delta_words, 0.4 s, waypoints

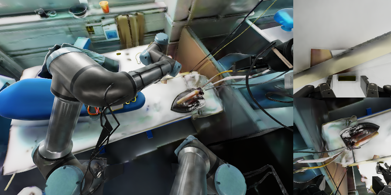R 368 348 303, -1 89 45, -100 0 -1, 87. L 82 732 584, 0 100 0, -99 0 13, 56. Camera 751, -1 88 47, 100 1 0

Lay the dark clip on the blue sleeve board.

R open 1 L left 2 down 6 tipaway 0 open 1
